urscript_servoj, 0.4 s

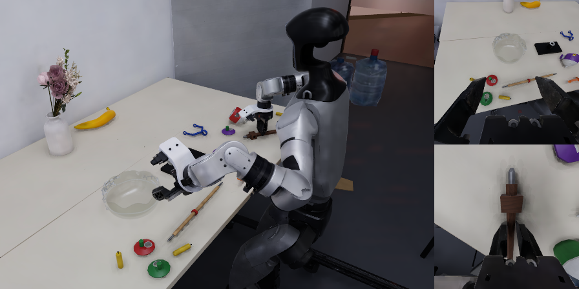R joints -45 -61 48 -5 9 73 59, 252 -235 16, 1 2 -100, 79 -61 -1, 13. L joints 32 63 69 -14 -41 63 -58, 194 365 192, 75 -18 -64, -18 -98 6, 86. Camera -264 889 718, 46 -72 -52, -84 -54 0
servoj([-0.7919, -1.0575, 0.8381, -0.0934, 0.1528, 1.2787, 1.0368]) # right
rq_move(215) # right
servoj([0.5624, 1.1063, 1.2073, -0.2408, -0.7069, 1.1013, -1.0186]) # left
rq_move(0) # left

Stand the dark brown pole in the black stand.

servoj([-0.8740, -1.1244, 0.8554, -0.1760, 0.1651, 1.3408, 1.1205]) # right
rq_move(255) # right
